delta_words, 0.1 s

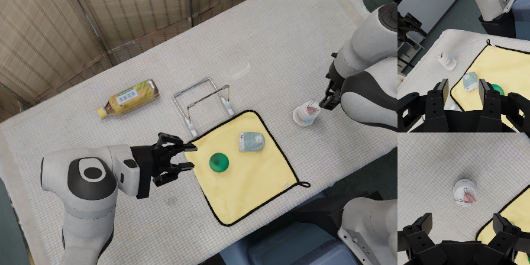R 350 808 330, 1 100 -1, -31 0 -95, 80. L -24 788 145, 86 47 18, -16 59 -79, 41. Camera 1018, 0 97 26, 100 0 0

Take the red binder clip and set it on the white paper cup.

R right 0 close 1 L right 0 open 1
